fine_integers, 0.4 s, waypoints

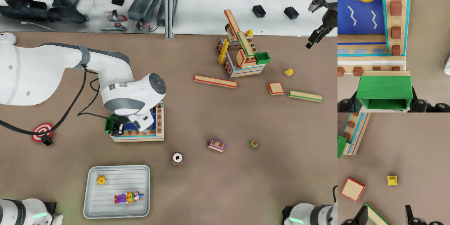R 720 -640 220, 0 0 -100, 60 -80 0, 57. L 346 231 126, -3 57 -82, -100 -4 1, 64. Camera 11 -1 904, 45 0 -89, 2 -100 1
72013,-63999,22041,-29807,-9884,65,5689,34634,23094,12610,-19110,18454,6095,6398

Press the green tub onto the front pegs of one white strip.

72022,-63998,22044,-29820,-9901,82,5760,34796,22945,11965,-19022,18291,6085,2381
